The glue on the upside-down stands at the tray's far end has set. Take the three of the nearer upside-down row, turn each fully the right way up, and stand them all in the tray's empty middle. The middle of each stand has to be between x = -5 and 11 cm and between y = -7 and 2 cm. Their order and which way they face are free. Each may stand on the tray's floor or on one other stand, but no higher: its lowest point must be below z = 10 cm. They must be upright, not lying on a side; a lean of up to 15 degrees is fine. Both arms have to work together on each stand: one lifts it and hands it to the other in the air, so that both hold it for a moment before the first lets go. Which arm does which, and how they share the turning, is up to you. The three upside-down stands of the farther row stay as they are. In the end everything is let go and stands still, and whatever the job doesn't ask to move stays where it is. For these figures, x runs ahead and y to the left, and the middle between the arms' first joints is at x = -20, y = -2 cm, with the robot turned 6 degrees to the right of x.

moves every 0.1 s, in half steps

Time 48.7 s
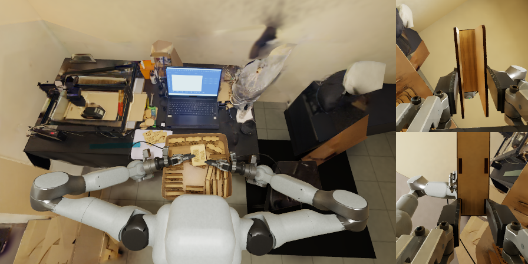C567 R511727307402492517501588547029e639678248 L499724315597488519498412453029e368674265

R500500500500498500524
R502500500500498500524
R514500501500500500518 L492502497
R524498504502500502505 L484506497
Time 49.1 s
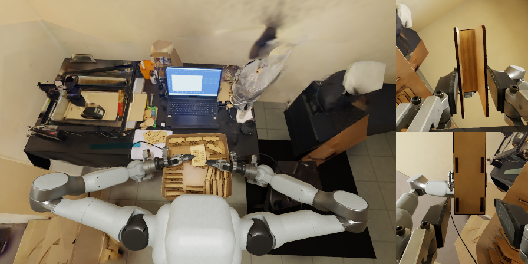C567 R512727307402492516500589547050e639678246 L498723314598487518497412453029e367674264

R529500511502500498500 L487514493504502504490
R529506513503498490500 L491520489507506509490
R526506518505498486500 L495520488511512515490
R524508522507496485500 L497520490514514519490
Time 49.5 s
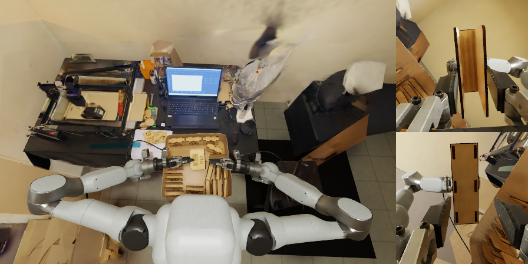C567 R517729309401499514506587548051e640679241 L497726310599494511500415448029e367673262

R518512524508494483500 L497520492514514519490
R516516528508494481500 L499522490514514519490
R510516525508494481500 L499522490514516521490
R508516527508496481500 L499520490514516521490
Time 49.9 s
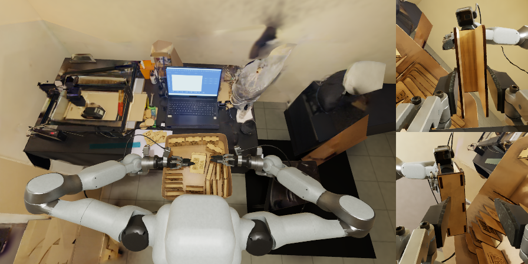C567 R520732313401511510515583553051e639676243 L498730307600507499505421439029e368668263

R506516525508494481500 L497520492514514521490e506482503
R506516525508494483500 L499520490514514519490e506482503
R508518525506494482500 L499516490514514519490
R508518525506494480500 L499518490512516521490
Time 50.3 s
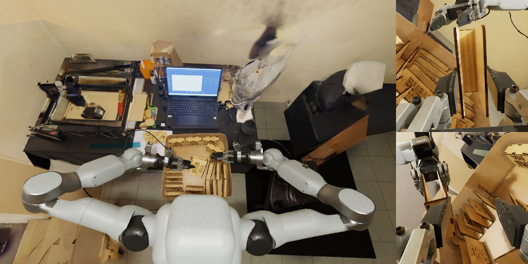C567 R521736317403524506523579557051e637670249 L498733303597522489508428431029e370663263

R506518525508494481500 L501518490512516519490
R506516525508494483500 L501518490514514519490
R506518525506494480500 L499520490512514521490
R508518525506494480500 L499516486512514521490
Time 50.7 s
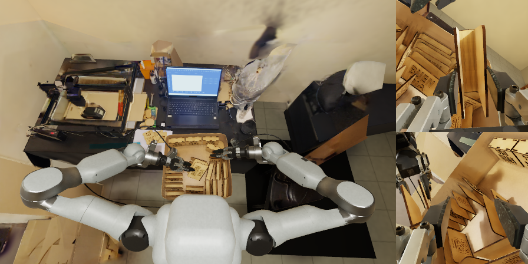C567 R522741321407537503531572562051e634664255 L498737300591537481510436424029e373657266

R506514525508494483500 L501518486512514519490
R506516525508494483500 L501516484512514519490
R506516525506494480500 L501516486512514521490
R506516525506494480500 L501514486512514521490
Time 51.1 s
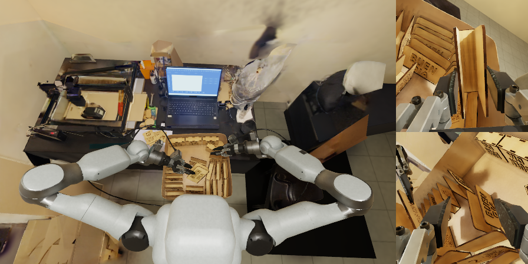C567 R523744326413549501537565566051e630659260 L498740297582551476511444418029e378650269

R506516525508492481500 L501512490512514519490e519474512
R506516525508494483500 L499510492510512519490e519474510
R505508516503496490500 L500504498507506511490
R505508514503496490500 L500504498507508511490
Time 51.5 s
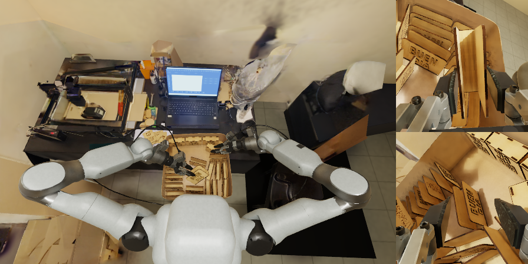C567 R524747329418558500541558570051e627655265 L498742295575561474510450414029e381645270

R504514518505496486500 L498508498509508515490
R503510516505496488500 L500504500507506513490
R503508512503496486500 L500504498509508513490
R503510514503496484500 L500508498510510517490
